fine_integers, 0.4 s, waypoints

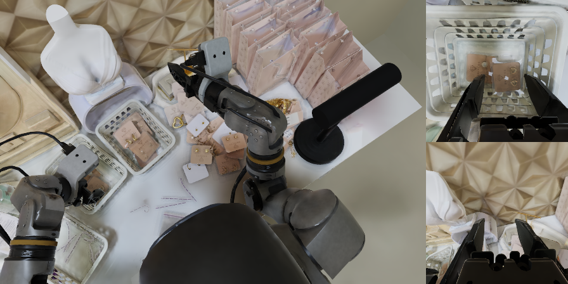R 387 -137 198, 95 13 -29, 2 -94 -35, 45. L 327 147 43, 15 -32 -94, -93 -37 -3, 56. Camera 49 6 743, 29 -18 -94, -54 -84 0
38730,-13744,19812,-22934,2751,-16531,4517,32671,14728,4260,24154,-16539,4570,5649

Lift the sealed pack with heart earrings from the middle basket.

38731,-13719,19828,-22929,2731,-16510,4420,32869,13913,1725,24145,-16595,4404,5576
